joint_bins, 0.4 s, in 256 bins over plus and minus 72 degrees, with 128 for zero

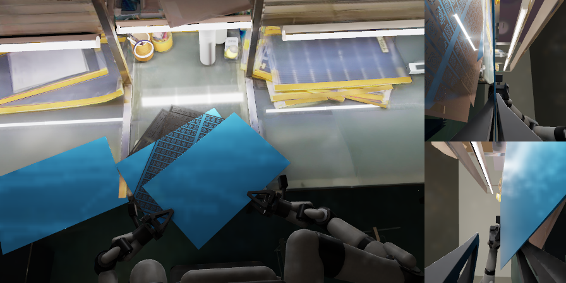R joints 7 76 -32 -117 109 26 -46, 319 -105 85, 40 91 4, 2 3 -100, 46. L joints 49 29 32 -129 103 66 -20, 282 160 73, 62 -78 -2, 1 -2 100, 3. Camera -15 34 1224, 43 -2 -90, -5 -100 0

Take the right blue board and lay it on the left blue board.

132 147 129 130 128 126 107 171 134 119 139 129 125 127 120 0
